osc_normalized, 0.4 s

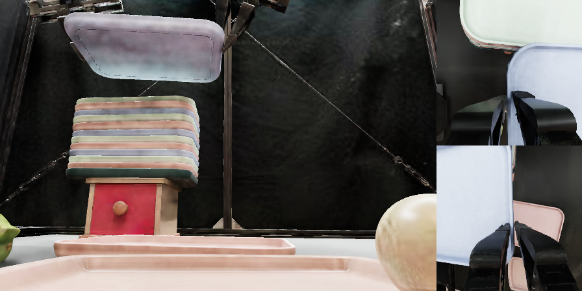R 92 14 308, 42 34 -84, 5 -93 -36, 5. L 135 249 313, 18 -25 -95, 5 -96 27, 5. Camera -310 15 36, 97 1 26, 0 -100 1

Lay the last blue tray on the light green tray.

[0.487, 0.192, -0.054, -0.004, 0.003, -0.080, 1.00, 0.556, 0.180, -0.051, -0.004, 0.004, -0.080, 1.00]
